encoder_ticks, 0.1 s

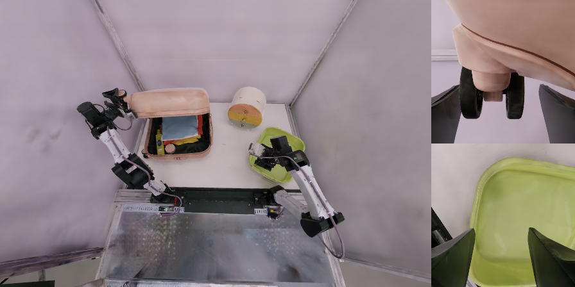R joints 21 51 61 -70 -11 -49, 171 -232 193, 38 36 -85, 90 -34 26, 55. L joints 44 90 86 -8 68 96, 415 505 391, 91 -41 -7, -10 -4 -99, 77. Camera -165 19 969, 49 1 -87, 2 -100 0
2291,2632,2743,1246,1921,1488,55,2548,3077,3032,1962,2819,3140,77

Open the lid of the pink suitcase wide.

2289,2605,2662,1216,1955,1587,55,2593,3059,3039,1959,2837,3137,78
